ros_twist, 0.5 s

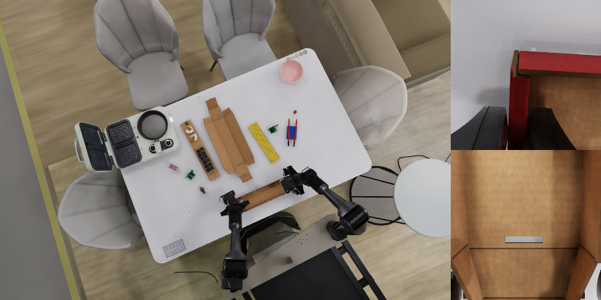R 299 -184 27, -1 21 -98, 100 1 0, 82. L 303 140 26, -2 0 -100, -2 -100 0, 9. Camera 401 135 1497, 13 -5 -99, -42 -91 -1

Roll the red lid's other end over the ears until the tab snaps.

right_twist: {linear: {x: 0.001, y: 0.001, z: 0.001}, angular: {x: 0.00, y: 0.00, z: 0.00}}
right_gripper: {position: 0.083}
left_twist: {linear: {x: 0.000, y: -0.001, z: 0.000}, angular: {x: 0.00, y: 0.00, z: 0.00}}
left_gripper: {position: 0.000}
